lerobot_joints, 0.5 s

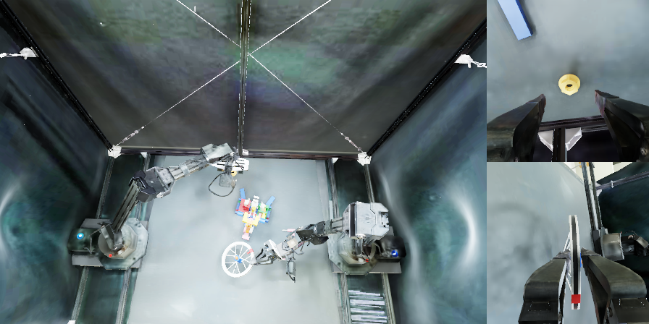R joints -8 12 57 -43 -57 -57, -71 -61 98, -47 83 -30, 14 41 90, 9. L joints 36 38 -26 -1 74 132, 317 33 71, 1 -3 -100, 12 99 -3, 54. Camera -202 5 1269, 43 -2 -90, 2 -100 3
{"right_j1.pos": -7.7, "right_j2.pos": 11.7, "right_j3.pos": 57.2, "right_j4.pos": -42.8, "right_j5.pos": -57.0, "right_j6.pos": -56.7, "right_grip.pos": 15, "left_j1.pos": 36.4, "left_j2.pos": 38.2, "left_j3.pos": -25.8, "left_j4.pos": -0.7, "left_j5.pos": 74.2, "left_j6.pos": 132.2, "left_grip.pos": 90}

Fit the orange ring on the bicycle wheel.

{"right_j1.pos": -7.7, "right_j2.pos": 11.7, "right_j3.pos": 57.2, "right_j4.pos": -42.8, "right_j5.pos": -57.0, "right_j6.pos": -56.7, "right_grip.pos": 0, "left_j1.pos": 37.4, "left_j2.pos": 42.9, "left_j3.pos": -33.0, "left_j4.pos": 0.4, "left_j5.pos": 78.0, "left_j6.pos": 132.5, "left_grip.pos": 91}
